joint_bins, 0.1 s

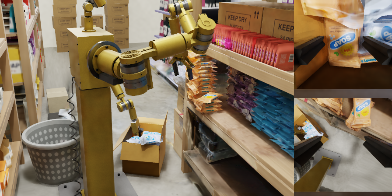R joints 10 77 30 -79 78 117 59, 416 -145 203, 26 9 -96, 32 -95 0, 90. L joints 65 66 -1 -49 -25 38 -48, 378 442 -480, 22 11 -97, -52 -83 -21, 84. Camera -385 -1592 687, 35 87 -34, 93 -38 0

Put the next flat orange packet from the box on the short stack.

128 128 128 128 128 128 128 254 128 128 128 128 128 128 127 241
